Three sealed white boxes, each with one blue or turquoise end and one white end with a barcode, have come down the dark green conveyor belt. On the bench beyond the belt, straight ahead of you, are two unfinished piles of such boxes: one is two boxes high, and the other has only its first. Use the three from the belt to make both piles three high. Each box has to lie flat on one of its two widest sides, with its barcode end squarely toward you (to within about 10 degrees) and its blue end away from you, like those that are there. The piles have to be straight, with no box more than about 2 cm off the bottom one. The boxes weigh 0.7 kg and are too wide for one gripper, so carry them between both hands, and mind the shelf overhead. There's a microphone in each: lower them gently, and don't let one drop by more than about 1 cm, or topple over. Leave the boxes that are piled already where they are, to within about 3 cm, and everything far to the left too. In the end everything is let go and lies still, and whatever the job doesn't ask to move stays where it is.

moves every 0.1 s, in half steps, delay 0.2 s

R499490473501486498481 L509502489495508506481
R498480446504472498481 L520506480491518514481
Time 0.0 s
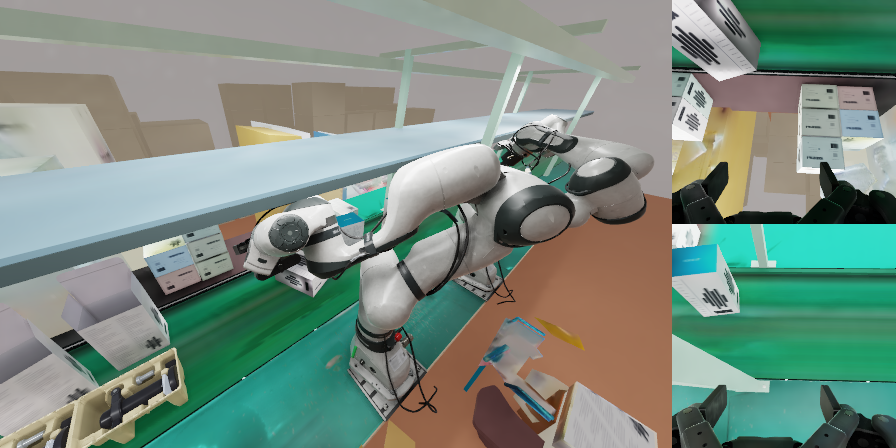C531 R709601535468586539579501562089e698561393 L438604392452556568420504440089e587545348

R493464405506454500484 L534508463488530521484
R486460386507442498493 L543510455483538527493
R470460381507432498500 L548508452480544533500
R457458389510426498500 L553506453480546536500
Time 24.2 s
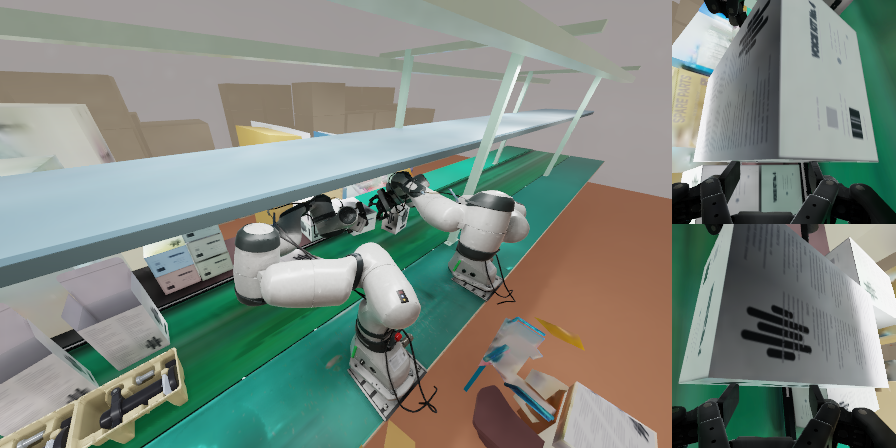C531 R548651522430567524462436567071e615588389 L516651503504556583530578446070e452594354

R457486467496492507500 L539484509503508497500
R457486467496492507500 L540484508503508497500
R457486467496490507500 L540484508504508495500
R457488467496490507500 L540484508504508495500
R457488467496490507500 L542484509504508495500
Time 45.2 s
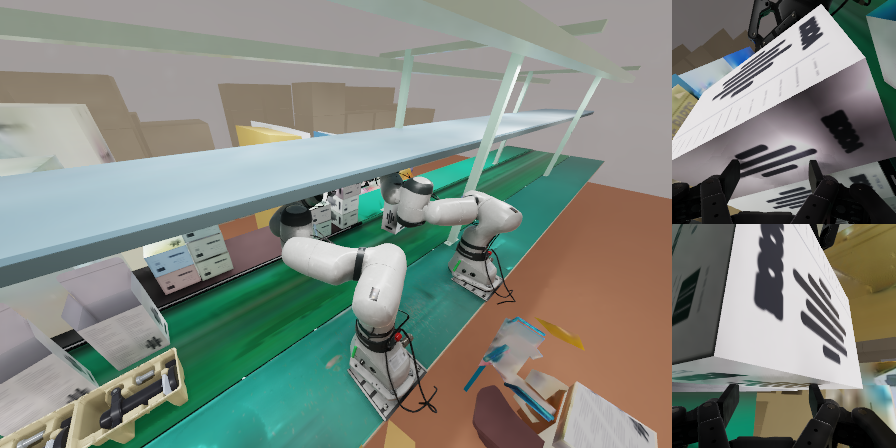C531 R526627591419552528463418544070e583598452 L499630569548544576552555435070e469605403

R452490486496492505500 L533478538504502495500
R453496471495492506500 L536484525504502495500
R454500461495492506500 L535488514504502495500
R454504459495490506500 L538492511504502495500
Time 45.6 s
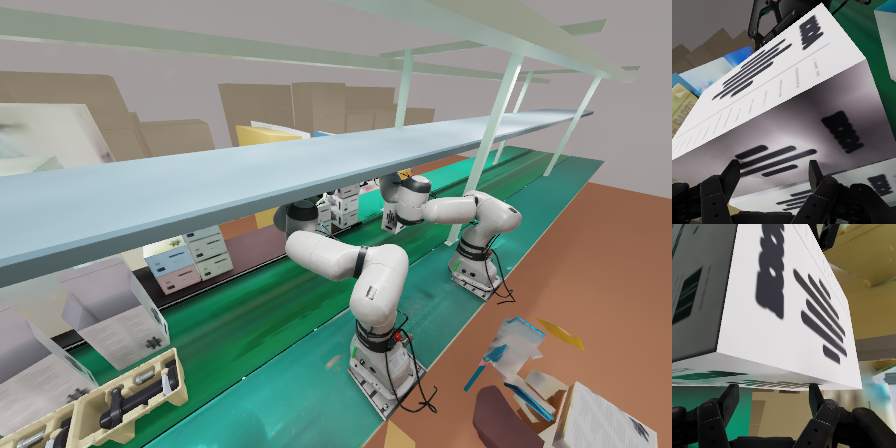C531 R524627595419551528464418544070e583598455 L497630574548544576552555435070e473603407

R455508460496490505500 L538496511502502494500
R455510460495490503500 L538498511502502494500e511490512
R455514460495490503500 L538502511502502494500e513488513
R455514460495490503500 L538502511
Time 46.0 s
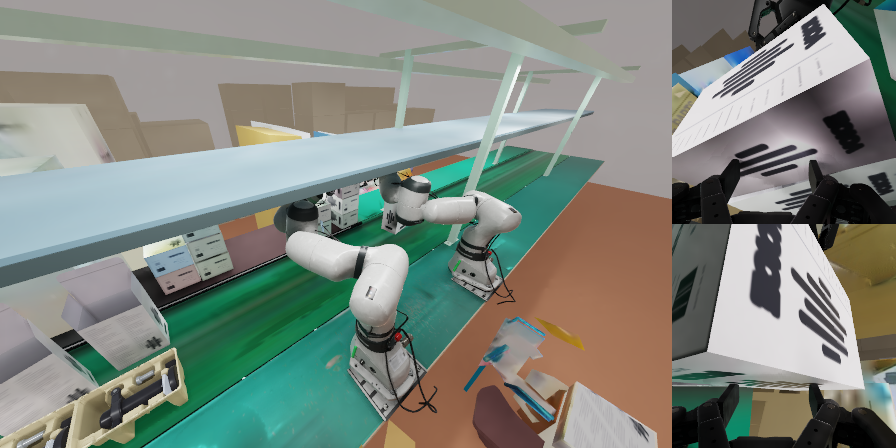C531 R524628595419551528464418544071e583598456 L497631574549544576552555435070e473604407

R455512460495490503500 L536502510
R455508460496490502500 L536502510
R458508460496490502500 L536502510
R458508460496490502500 L536502510
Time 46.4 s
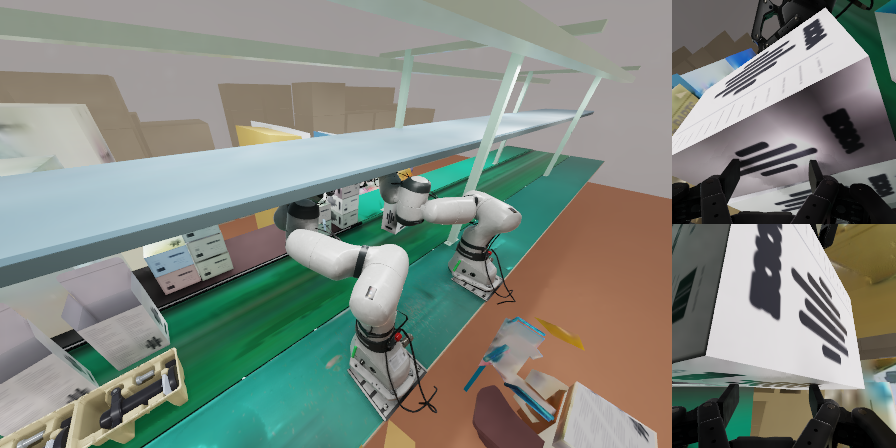C531 R525629595418550528465418545071e583599456 L497631574549543576553555435070e473602407

R458508460496490502500 L536502510
R458508460496490502500 L536502510
R458508460496490502500 L536502510
R458508460496490502500 L536502510
R458508460496490502500 L536502510
R458508460496490502500 L536500510
R458508460496490502500 L536500510
R458508460496490502500 L536502510
R487504478497496500500 L510500501
R517500499500500500500 L482500490500500500500
R531498503 L481502482496502502500
R542494509500502500500 L486498476493504502500
R561492512497502503500 L512500461483514501500
R584490515496504505500 L521506450473518501500
R605490515496504505500 L522512440467522501500e499456492
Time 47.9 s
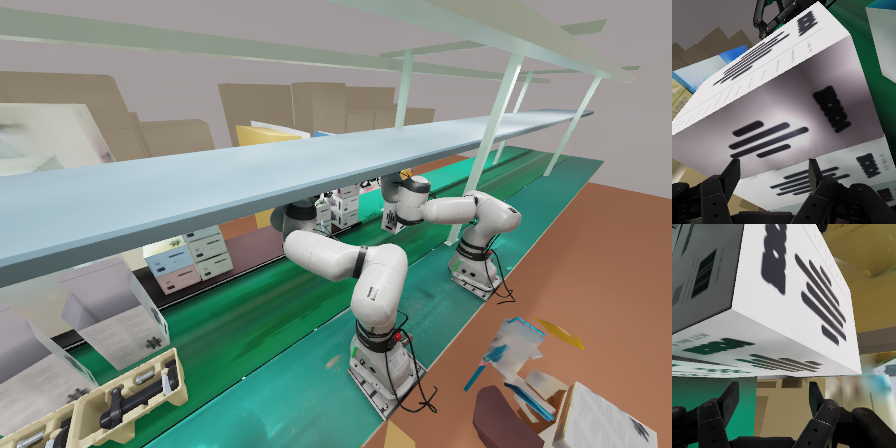C531 R533629598419551530466418547070e583598457 L495634569552548571549551430070e471600404

R605492512496504505500 L522512440469522503500
R608498505493506505500 L535522436466524503500
R618500502492508506500e502508528 L541528430465526505500
R626502496491508508500e503514534 L547528425465528505500
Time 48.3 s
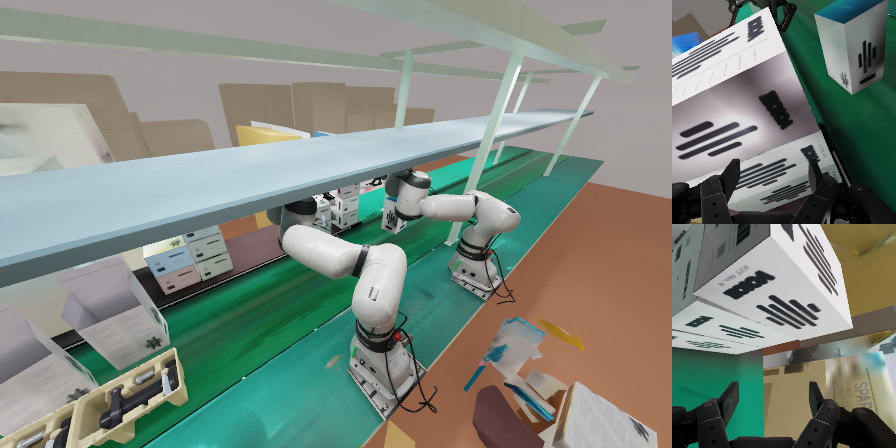C531 R555628601419549532472419551070e584595463 L500639555561563548535533412070e471594404

R623508493489508507500 L552528426465526505500
R620514488486508507500 L559536424465524505500
R618514484484510507500 L563536425468524504500
R620518478479510509500e513504550 L570538423472522505500
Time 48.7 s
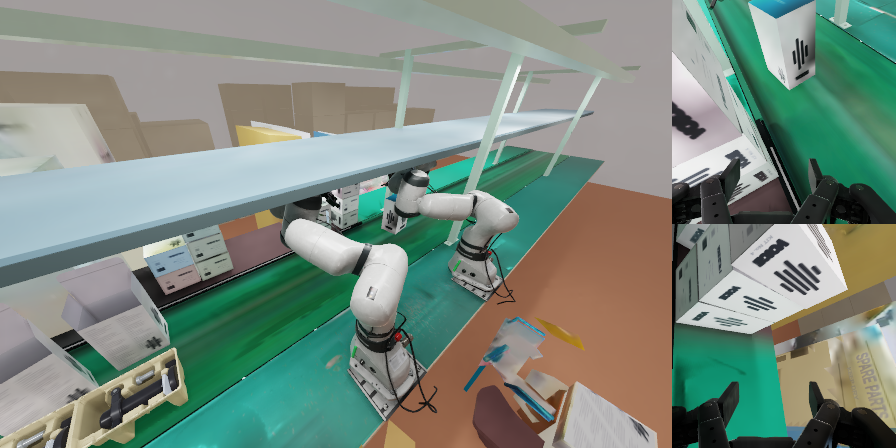C531 R579629601419548534479422559070e585596469 L509646540565573521518512402070e473591405

R620524472478512510500e515512554 L573540423474522507500e506504508
R615532469474514509500 L578546422475520508500e500510503
R613534464470516508500 L580548426476516506500
R604536460464518509500 L587550430483512504500
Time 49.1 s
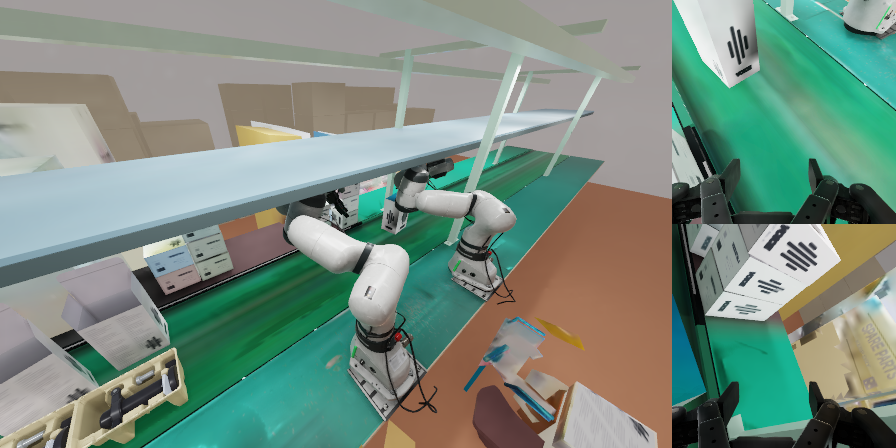C531 R605634597419548534490432573070e588595480 L523655522563577493500491400070e475590408

R603540458460520511500 L589550428488510505500
R593546455457522511500 L587550437492506506500
R584548456453522510500 L584552443496502507500
R569546458450524510500 L580548455502496507500e482518485
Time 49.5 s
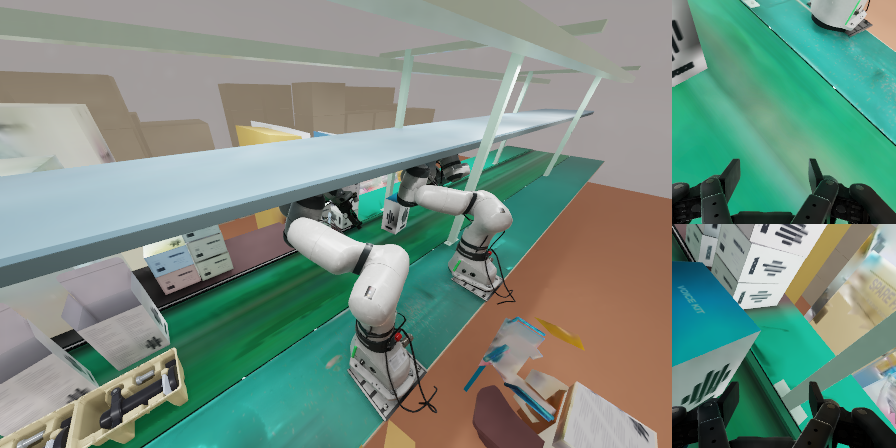C531 R628643589421552533507455589070e593593491 L541667507559577477491478403070e475592408

R559546464450524510500 L575542461506494505500e477522481
R544544469451526509500e525478529 L563536472510490503500
R536544470450526507500e523478522 L558536478512488505500
R525540474449526504500 L554530488515486504500
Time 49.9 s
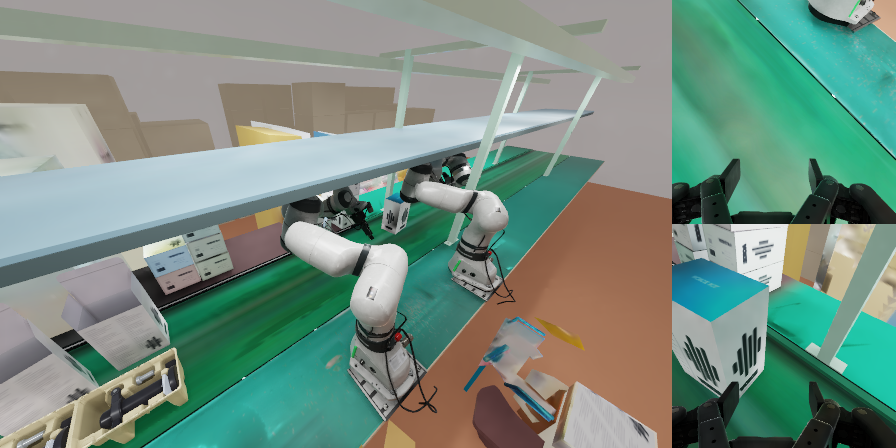C531 R644655580423559526530497595070e600592501 L558678497557580479494479402070e471595405

R521540475449524504500 L549528491516486503500
R514542480449526504500 L537526500519484503500
R508540484451526503500 L534524503519482503500e489506488
R500538487449526502500 L529518509520480504500e494504492
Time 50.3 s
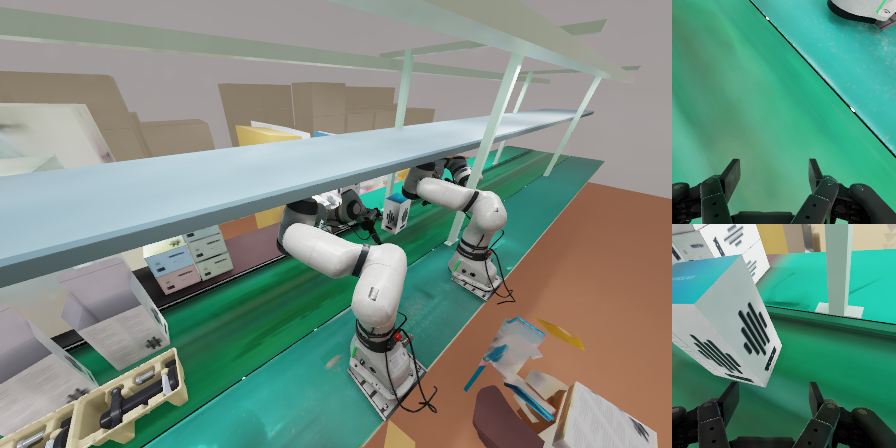C531 R649663574425564517547533582070e603591504 L568685495557582494504489401070e469596403

R495538488448526500500 L528516513522480502500
R491536492449526499500 L523516519523478501500
R487534494450526500500 L518514523523478504500
R483526499459520499500 L511508525520482504500
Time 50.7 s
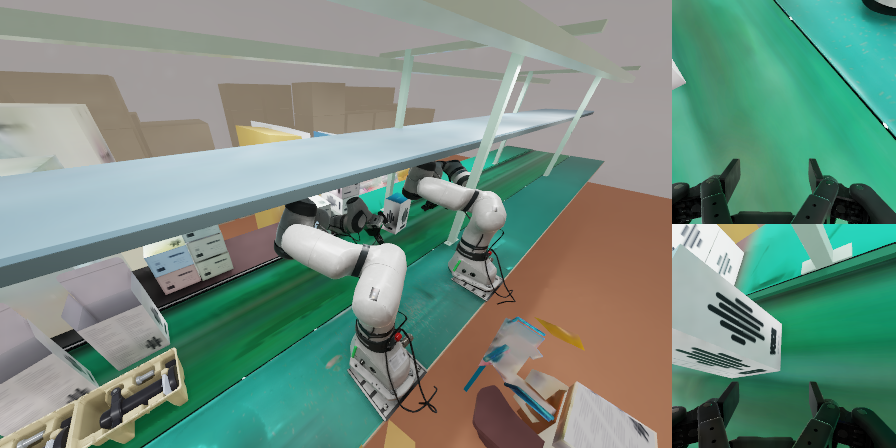C531 R648670572427568508559557557070e604592506 L573688497556582511516502401070e469596402

R484522500469514500500 L509504521516486503500e508502509
R494510500484508500500 L503500513507492501500e497516500
L499500504
L500496500
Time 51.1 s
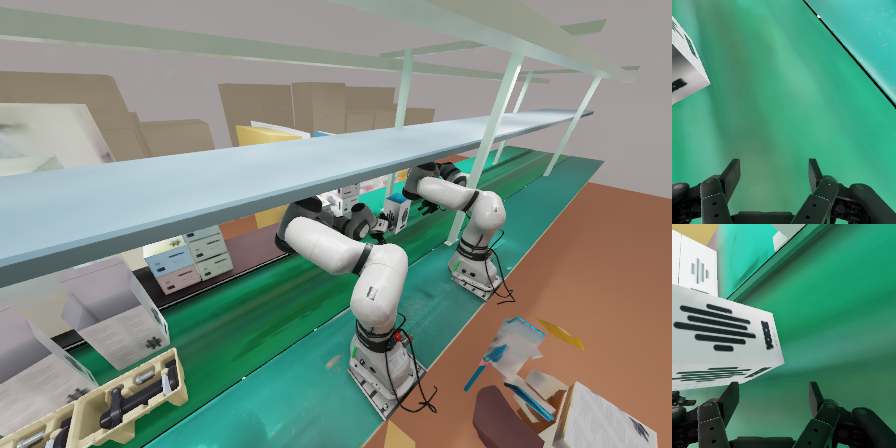C531 R645675571428569499566569530070e605593507 L575691501552581528528515405070e471594404

L502494501
L502496501
L502496501
L502496501
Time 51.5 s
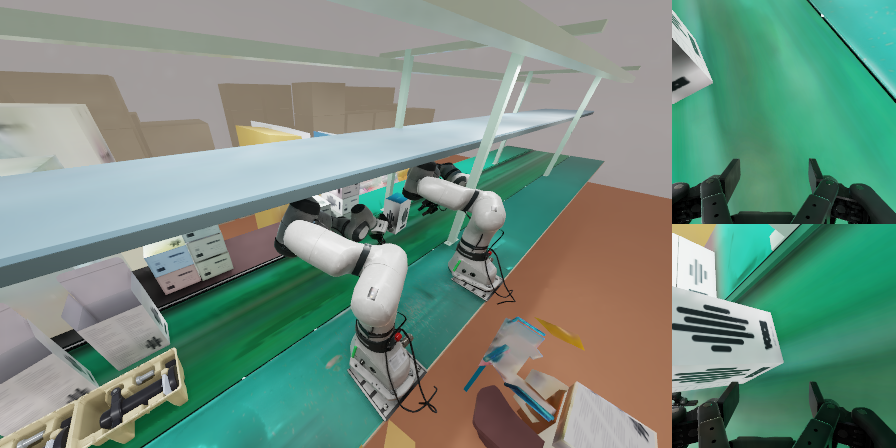C531 R645676571428569499566569530070e605593507 L575691501552581528528515405070e470596403

hold
hold
hold
hold
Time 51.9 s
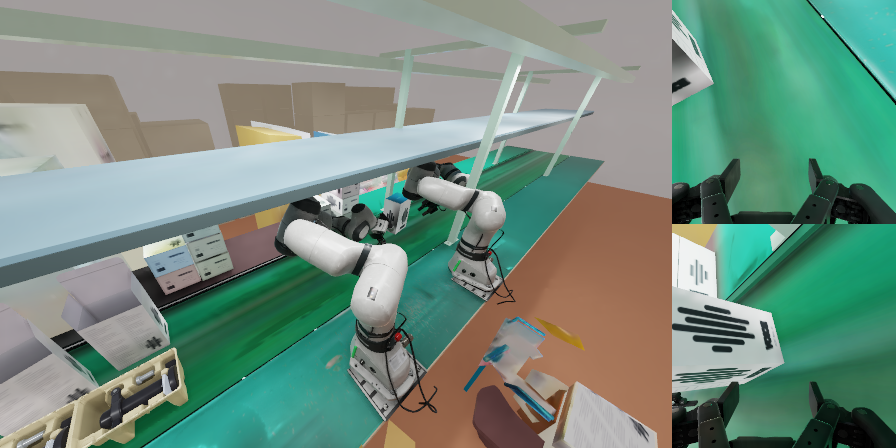C531 R645675571428569499566569530070e605593507 L575690501552581528528515405070e470595403

R497508503497510503500 L500502503503500500500
R493516505494520508500 L502504507506500500500
R486526507490534515500 L501506514510500501500
R481528507488540521500 L502506523512500502500e496532502
R475522508481542523500 L498504530514496502500e494540500
R471518504475538524500e503494500 L495504535516494500500
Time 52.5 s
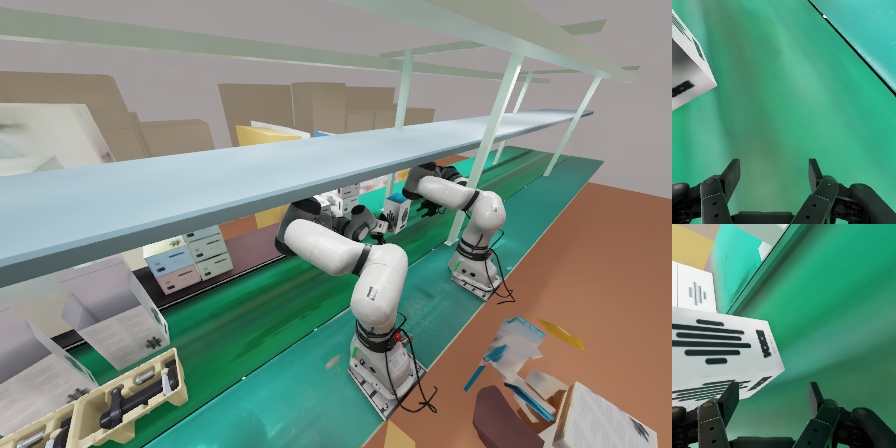C531 R643679572423564508564575514070e605592507 L575691503552580531527519406070e470596404

R461512506468528520500e495502496 L486502538518490500500
R455512504462522515500 L486498545520486498500
R452510507454510506500 L487498549523480498500e499542502
R453506513450502500500 L485500550523476498500e494560495
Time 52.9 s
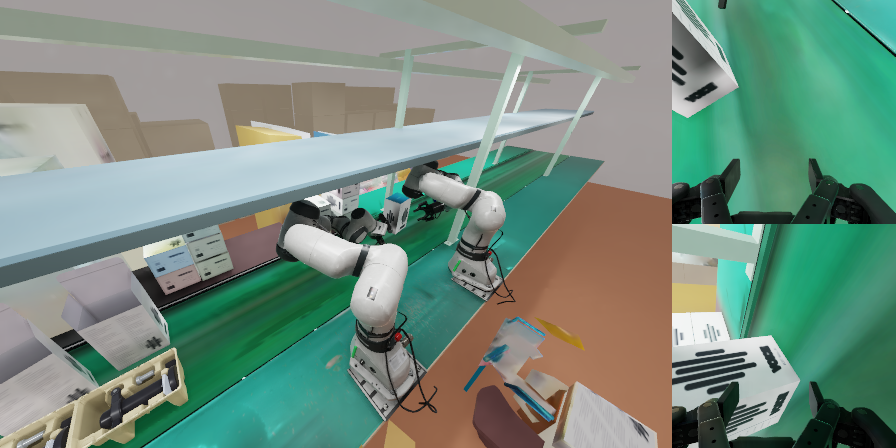C531 R636683572417554515550584478070e606590507 L573690511549575545533531411070e470604404

R456508515450494495500e497524503 L481498547523474498500
R462510520452492489500e499536510 L478494545520474498500
R465516520453490484500 L481492544518474500500
R462516523454488483500 L482494543518474500500e504530501
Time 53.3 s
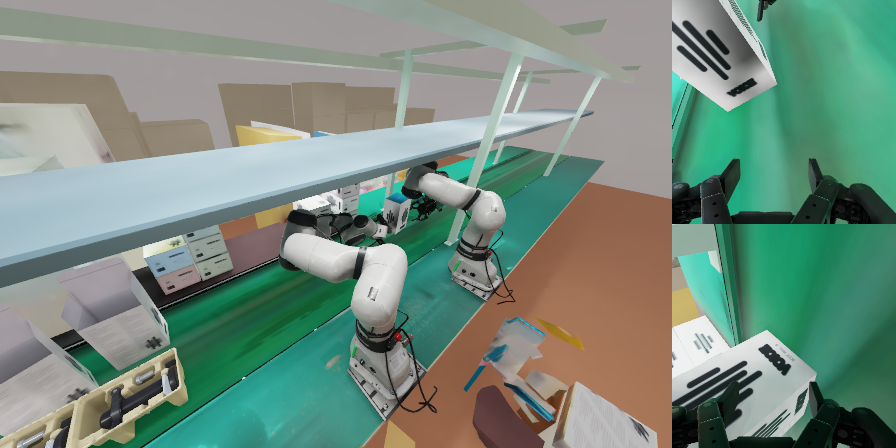C531 R626684574419559495553569451070e605592507 L569690520541566563548543423070e469612403

R469514531457488482500 L485494540517476499500e508516506
R475518533460488482500 L484492538517478499500
R478514513476494491500 L489496525510486501500
R480506496490498497500 L497502510506494500500e507486511
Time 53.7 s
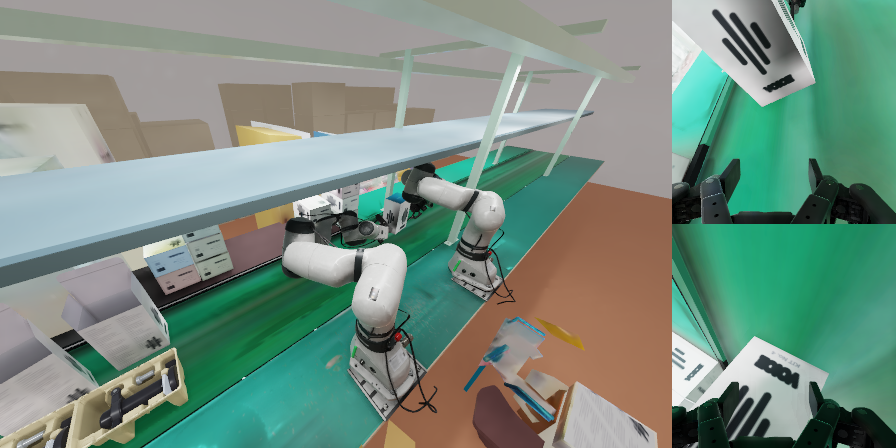C531 R619687578427563472564547439070e607598510 L566689527531559575559550436070e469618402

R489498485e485504487 L496502502e506462515
R488498490e486504488 L498494506
R493498496 L503498505
R497498497 L500508500
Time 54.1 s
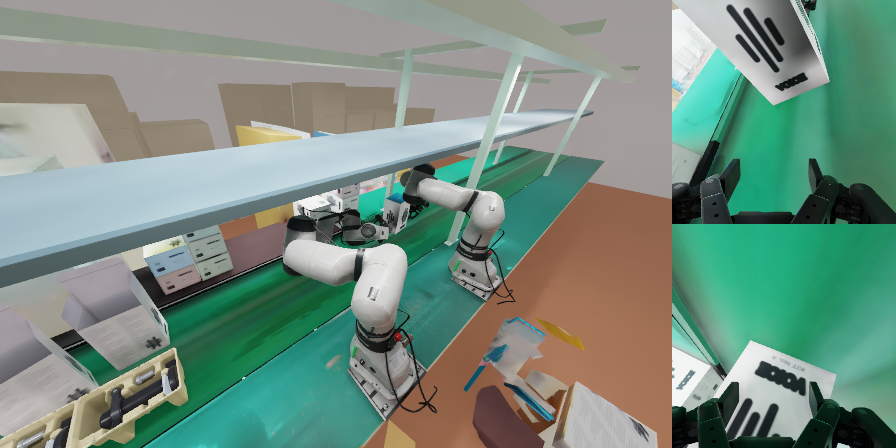C531 R616689578430563466567539437070e608600511 L566688529528556578561552441070e470616403

R497498500 L494504500e500492503
Le503486505
L504498501
hold
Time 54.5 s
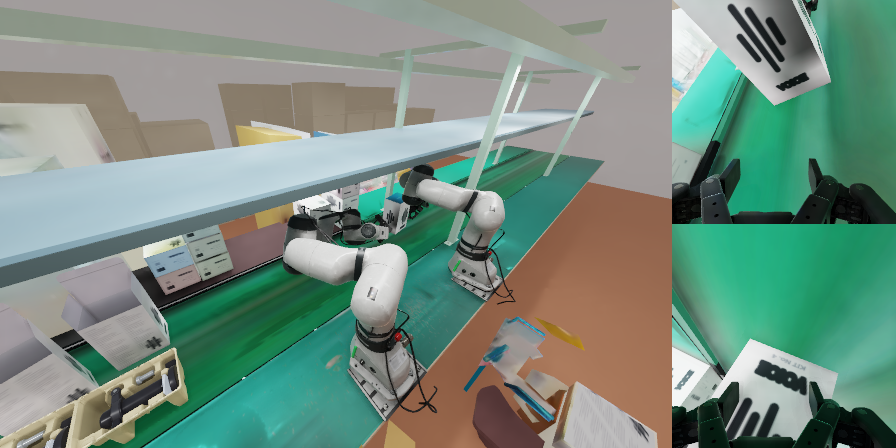C531 R615689577430563466566539436070e607601510 L565689529528556578562552441070e470615404

L497502500
hold
hold
hold
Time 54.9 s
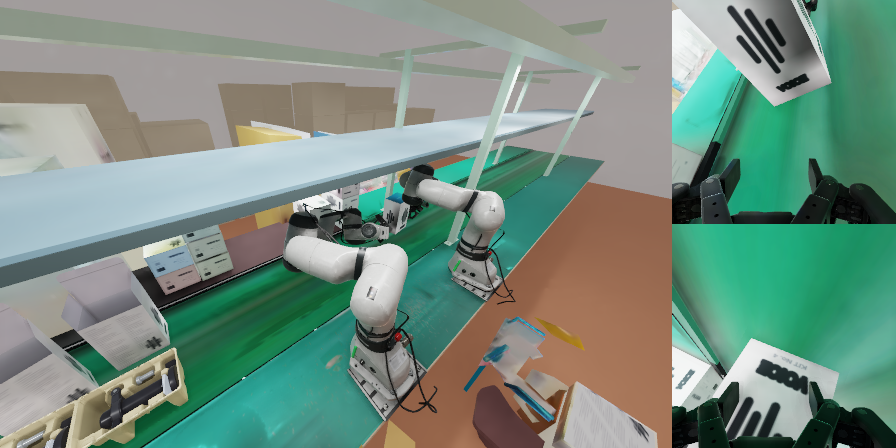C531 R615689577430563466566540436070e607601510 L565689529528556578562552441070e471614405

hold
R492500491502498501500 L502500501
R483498483 L503500503
R467498467499498502500 L506500505
R452500455 L506500508e510488513
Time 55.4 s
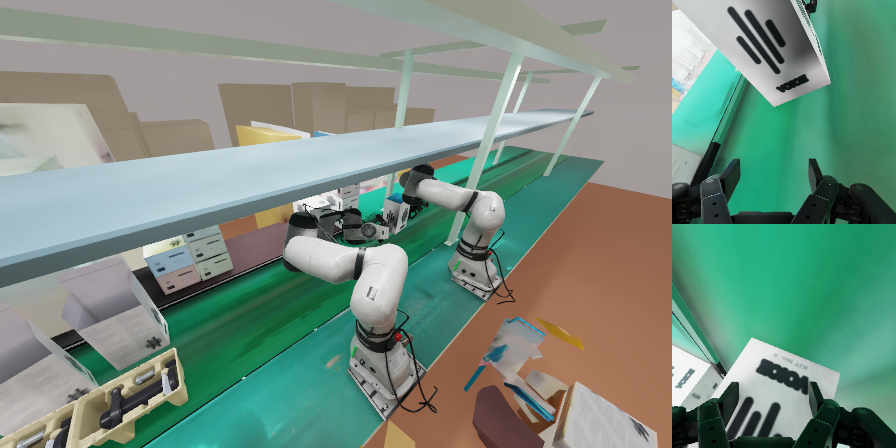C531 R614689577430562466566540437070e606600509 L566689529528556578562552441070e471614405

R441502446 L507500511e511488515
R443502450 L508500509
R460500467 L505500507
R500500500500500500500 L500500500
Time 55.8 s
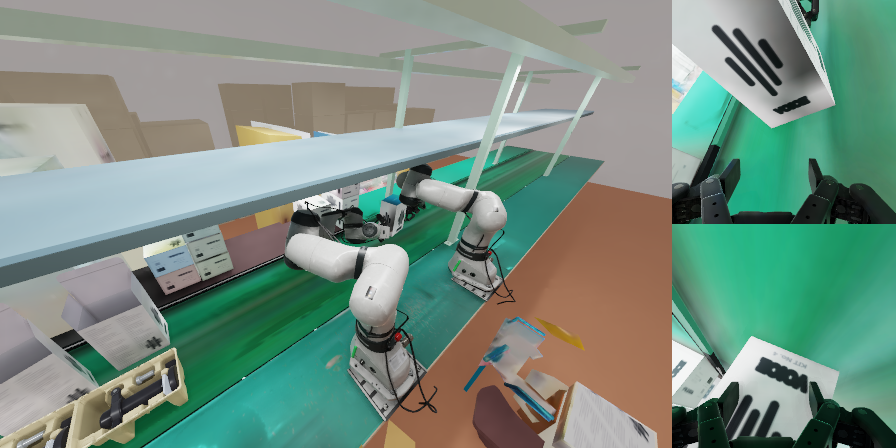C531 R605689568430563465567540438070e600598503 L567688531528556578562552441070e472612407

R500500500 L500500500
R508500506
R504500501
hold
